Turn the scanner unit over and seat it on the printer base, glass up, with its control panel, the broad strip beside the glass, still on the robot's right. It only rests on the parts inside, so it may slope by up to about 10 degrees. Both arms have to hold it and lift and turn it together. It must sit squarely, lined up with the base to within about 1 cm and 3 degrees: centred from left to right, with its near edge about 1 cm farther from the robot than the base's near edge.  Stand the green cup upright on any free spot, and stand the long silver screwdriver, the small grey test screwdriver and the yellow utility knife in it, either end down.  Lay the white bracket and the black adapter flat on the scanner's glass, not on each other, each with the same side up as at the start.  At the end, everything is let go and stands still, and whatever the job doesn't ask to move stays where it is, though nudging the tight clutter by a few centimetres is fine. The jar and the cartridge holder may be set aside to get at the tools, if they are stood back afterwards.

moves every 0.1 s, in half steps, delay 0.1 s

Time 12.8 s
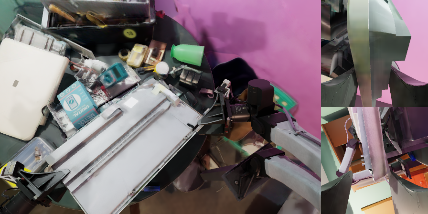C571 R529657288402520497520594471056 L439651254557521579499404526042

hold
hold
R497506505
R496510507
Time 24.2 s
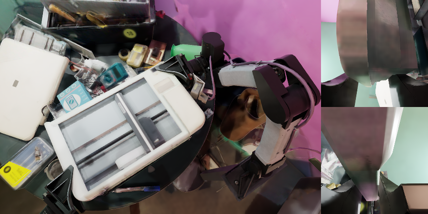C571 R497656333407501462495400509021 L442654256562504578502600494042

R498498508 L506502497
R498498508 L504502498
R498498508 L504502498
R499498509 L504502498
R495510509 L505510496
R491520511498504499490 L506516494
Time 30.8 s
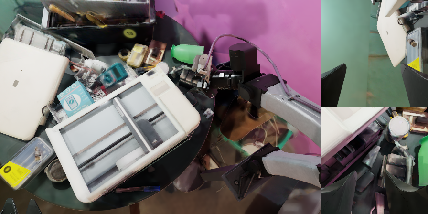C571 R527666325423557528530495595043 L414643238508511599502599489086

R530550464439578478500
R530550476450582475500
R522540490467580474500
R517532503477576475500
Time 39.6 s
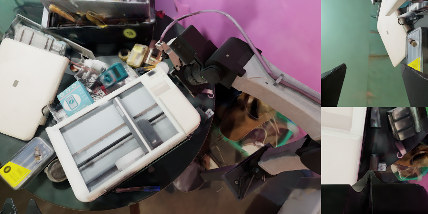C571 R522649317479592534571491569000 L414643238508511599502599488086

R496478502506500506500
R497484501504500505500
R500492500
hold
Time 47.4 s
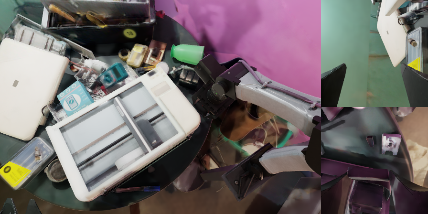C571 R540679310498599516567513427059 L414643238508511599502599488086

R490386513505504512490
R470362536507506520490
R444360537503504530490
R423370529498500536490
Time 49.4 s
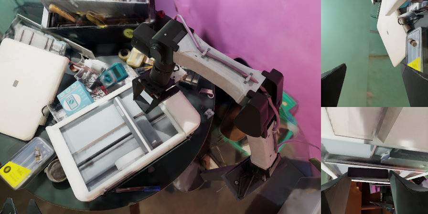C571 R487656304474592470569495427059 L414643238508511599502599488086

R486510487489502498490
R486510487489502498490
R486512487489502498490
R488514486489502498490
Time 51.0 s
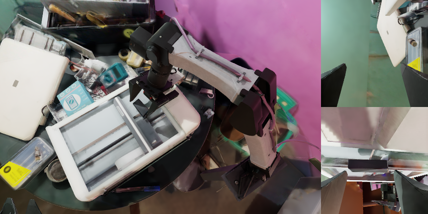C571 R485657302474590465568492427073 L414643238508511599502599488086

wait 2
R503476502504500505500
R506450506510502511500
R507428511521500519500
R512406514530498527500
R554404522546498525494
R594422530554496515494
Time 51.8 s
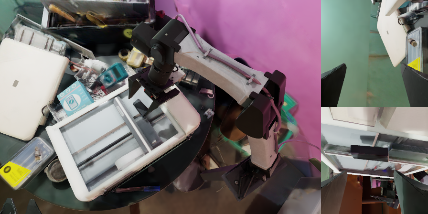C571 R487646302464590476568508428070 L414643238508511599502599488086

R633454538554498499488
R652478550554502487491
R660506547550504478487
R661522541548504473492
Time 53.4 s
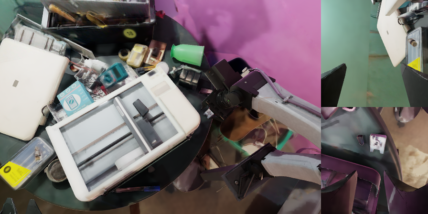C571 R545678308499598521568516429042 L414643238508511599502599488086

R520494514510502494500
R520494514510502494500
R515494511507500495500
R509498508
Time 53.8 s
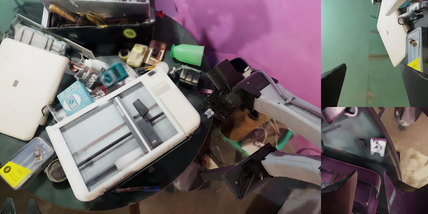C571 R547677309501597525568518429042 L414643238508511599502599488086

R505500503
hold
hold
hold
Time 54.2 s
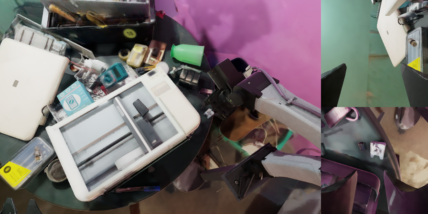C571 R548678310503597524569516429042 L414643238508511599502599488086

hold
R496516502492502498500
R494534506485504494500
R493548508478506490500
R492550509477506489500
R490536513483506493500
R489530515487506495500
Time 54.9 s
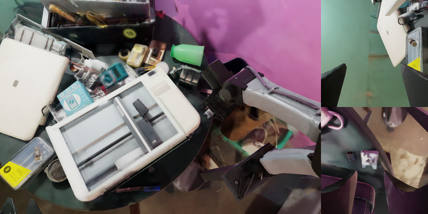C571 R549687309511599513569502427042 L414643238508511599502599488086

R490522513489506496500
R489518515490506497500
R487516514492506498500
R489516510492506498500
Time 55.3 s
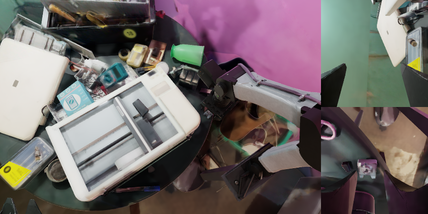C571 R550691309515599507568495427042 L414643238508511599502599488086

R489510510496506500500
R488502512497506501500
R489502510499506502500
R489502510499506502500
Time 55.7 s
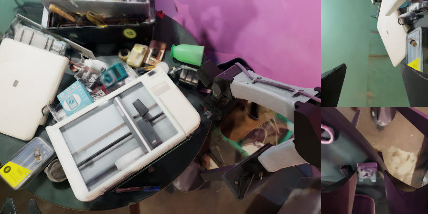C571 R550692309516599505568493427042 L414643238508511599502599488086

R489502510499506502500
R489502510499506502500
R490502508
R494500503
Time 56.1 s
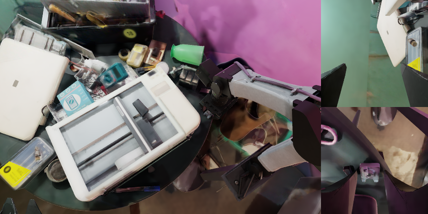C571 R549692310516599505566493426042 L414643238508511599502599488086

R495500501
R496500500
hold
hold
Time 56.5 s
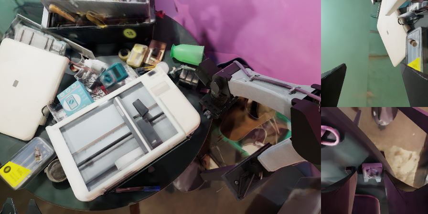C571 R549692310516599505566493425042 L414643238508511599502599488086

hold
hold
R498500499499498502460
R498500499499498502460
R500500500500498500475
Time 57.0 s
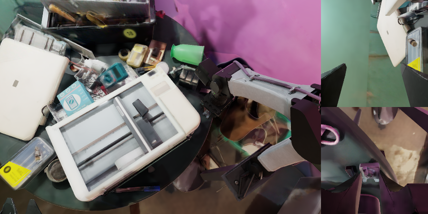C571 R548692310515599504566493425026 L414643238508511599502599488086

R500500500500498500475
R501500498500498500475
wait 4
R500480500507500504490
R499462502516500509490
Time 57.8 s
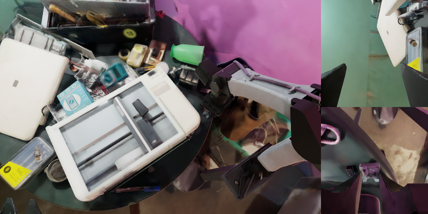C571 R548692310515599504566493425026 L414643238508511599502599488086

R499434502527500518490
R503418499534500522490
R503406495530486508490
R502402492523472493490
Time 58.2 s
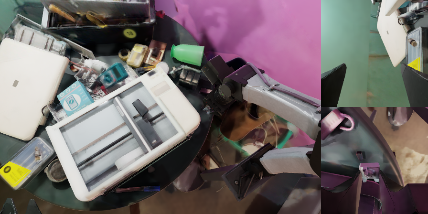C571 R547679312504598521566513426026 L414643238508511599502599488086

R493382496519450472490
R476358509524432463490
R450350510525422466490
R433364503519420467490
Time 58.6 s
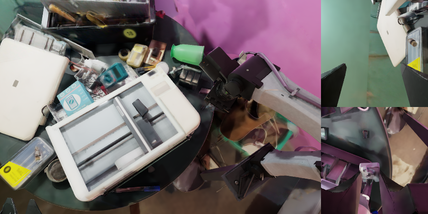C571 R541655309510595530590505456026 L414643238508511599502599488086

R408394488512426479490
R387412475505430491490
R375438457496440502490
R366456444487446511490
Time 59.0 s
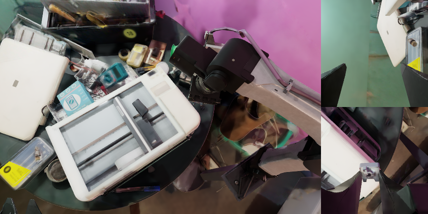C571 R524642305503594534599501488026 L414643238508511599502599488086

R361482425474450517490
R360498415463454520490
R391530420455460506490
R419552432452468495490
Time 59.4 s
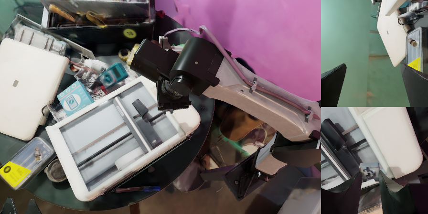C571 R500643294489598515599509513026 L414643238508511599502599488086

R457568454462478485490
R477568468473486482490
R494548475483492485490
R499534481488496488490
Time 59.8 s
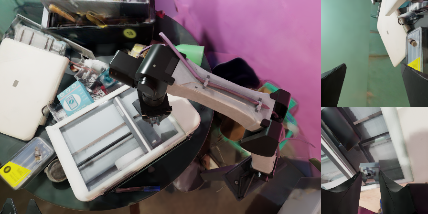C571 R495653291497600502598503517026 L414643238508511599502599488086

R502518485492496493490
R504510486494496494490
R505508487496496495490
R503506488496498495490
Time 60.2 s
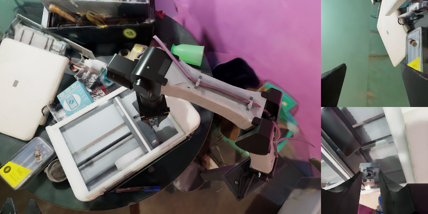C571 R495655291498600500598502518026 L414643238508511599502599488086

R505506487497498494490
R504506489496498495490
R501504491
R500502493
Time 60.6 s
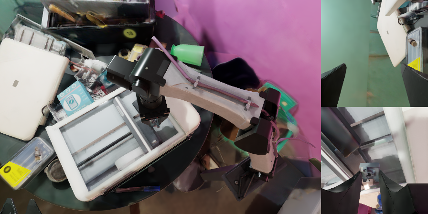C571 R495655290499600499598501518026 L414643238508511599502599488086

R501502494
R502502497
hold
hold
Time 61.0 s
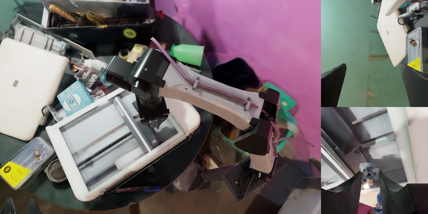C571 R495655290499600499598501519026 L414643238508511599502599488086

hold
R503502499501500498518
R502502501501500498518
R503502499501500498515
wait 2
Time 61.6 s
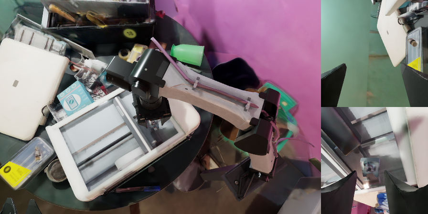C571 R495655289500600499598501519043 L414643238508511599502599488086

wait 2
R499472502504500509500
R499442502508500518500
R497432501508494526500
R497420501507488532500
R506430513502474536500
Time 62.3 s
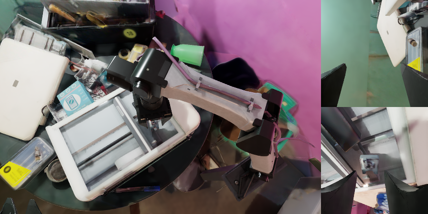C571 R496652289496600500598504521043 L414643238508511599502599488086

R512450528496464539500
R543470565499456537511
R569480596504454533511
R585482617514456531515
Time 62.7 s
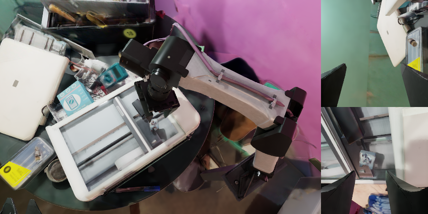C571 R502650300479598496590521538055 L414643238508511599502599488086

R587482625523456532509
R589486624530458527512
R591490625534460525508
R591496625538462522512
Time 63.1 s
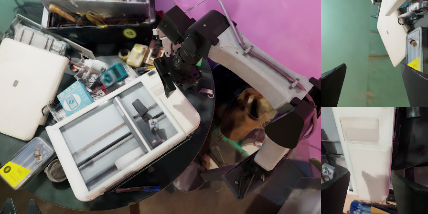C571 R515652320470595502582525551069 L414643238508511599502599488086

R593498626542464520508
R592502624544462519512
R590504623545462517508
R584514621548458517508
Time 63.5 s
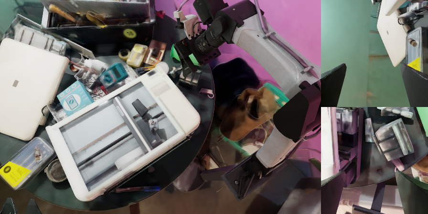C571 R532657345460590518571518568084 L414643238508511599502599488086

R577526622551454516500
R558550606546448516500
R543570593542442515500
R520572561530446515500
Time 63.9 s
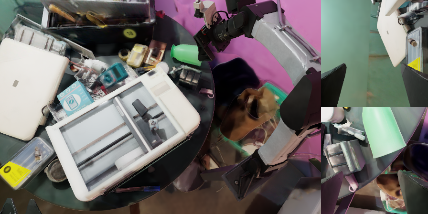C571 R542664362450581530557505582087 L414643238508511599502599488086

R506560538526452515500
R493524519518466513500
R492500509512478512500
R496490507507490509500
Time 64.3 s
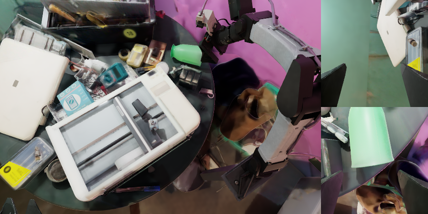C571 R543672366441577526539499592087 L414643238508511599502599488086

R499490509505496507500
R502492508503498506500
R502492508503498506500
R502494508
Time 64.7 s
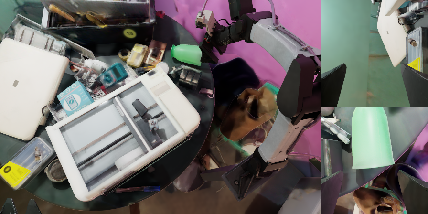C571 R543672366440576525538499593087 L414643238508511599502599488086

R501494505
R500496504
R501498503
R501498503
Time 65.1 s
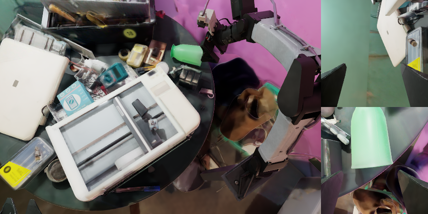C571 R543672367438574525538499593087 L414643238508511599502599488086

R501498503
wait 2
R494514506497496498500
R488530509495492497500
R483538509492492498500
R482536503492492498500
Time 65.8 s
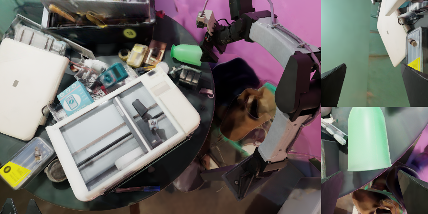C571 R543678368439576522536502593087 L414643238508511599502599488086

R482526503494492499500
R477520503496492500500
R476520502496492500500
R473522498494494499500
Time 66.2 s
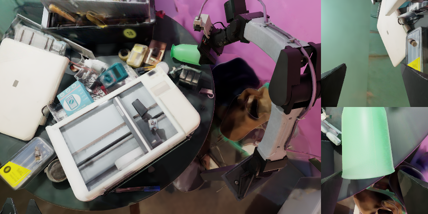C571 R541683369439577518534506594087 L414643238508511599502599488086

R474524496494494499500
R475524495494494499500
R479512497496494500500
R483502497
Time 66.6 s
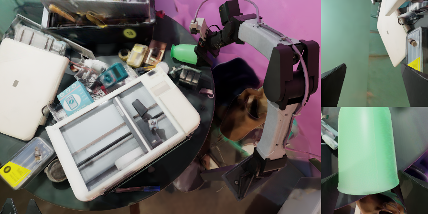C571 R540688369439578514533509594087 L414643238508511599502599488086

R485492498
R485490498
R486492496
R486492496
